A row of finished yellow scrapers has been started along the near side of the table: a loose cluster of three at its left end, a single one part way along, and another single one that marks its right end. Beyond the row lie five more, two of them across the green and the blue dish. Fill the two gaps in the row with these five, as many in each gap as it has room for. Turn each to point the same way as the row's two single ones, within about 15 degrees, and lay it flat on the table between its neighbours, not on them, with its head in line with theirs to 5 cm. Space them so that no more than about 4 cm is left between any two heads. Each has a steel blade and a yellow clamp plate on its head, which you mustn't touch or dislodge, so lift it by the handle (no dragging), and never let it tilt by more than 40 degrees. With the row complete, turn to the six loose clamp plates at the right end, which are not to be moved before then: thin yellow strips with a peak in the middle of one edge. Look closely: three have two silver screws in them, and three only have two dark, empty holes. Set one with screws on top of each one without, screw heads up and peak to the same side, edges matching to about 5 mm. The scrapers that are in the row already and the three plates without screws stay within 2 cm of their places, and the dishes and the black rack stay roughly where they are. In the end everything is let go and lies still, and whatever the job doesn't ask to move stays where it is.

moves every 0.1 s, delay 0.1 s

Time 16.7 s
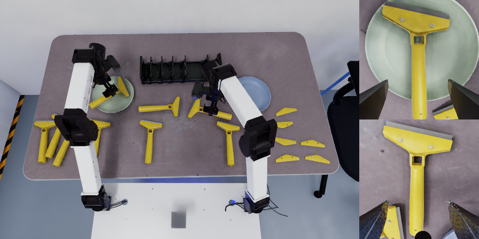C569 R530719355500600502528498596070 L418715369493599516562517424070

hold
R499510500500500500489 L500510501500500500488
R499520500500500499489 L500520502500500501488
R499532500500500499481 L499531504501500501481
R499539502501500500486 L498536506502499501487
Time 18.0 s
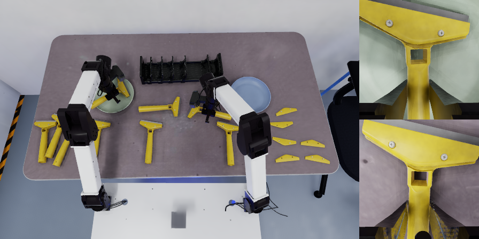C569 R529738355500600502527498596024 L417735370492598516562518424024

R502502500500501499478 L500501500500500500477
R502502500500501499478 L500501500500500500477
R502497500 L500496500
R502491500 L500492499
R501479496500505500490 L504482492500497500490
R499468492500509500490 L507474486501494499490
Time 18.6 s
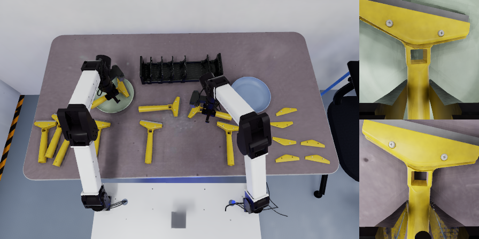C569 R529737354501600501528499596023 L417734370492598516563517424024

R496468482501520501490 L513475470502486497490
R493475472501530501490 L519482457503479496490
R491489461500542500490 L524492445503472494490
R489497457500549500490 L526497441505468494490
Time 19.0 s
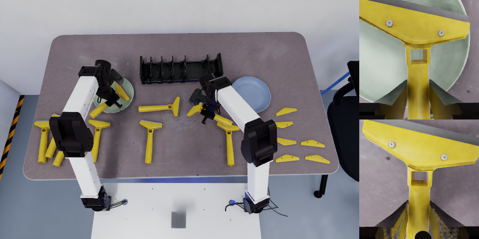C569 R529728347502600500554499584023 L421727355492599514576515437024

R488500457501553501490 L527502438505465493490
R489501459502555501490 L527504438505464493490
R490502464502550501490 L524507446505467493490
R491503469502544501490 L521510453504471494490
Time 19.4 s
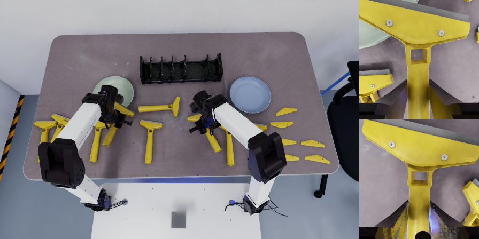C569 R529729330503600497593498537023 L431728329493599514596510473024

R493501480503532501490 L514508470504478496490
R495499488503522501490 L509505482503485498490
R498498497503511501490 L504501495503492499490
R500498501502505500490 L501499499502496500490
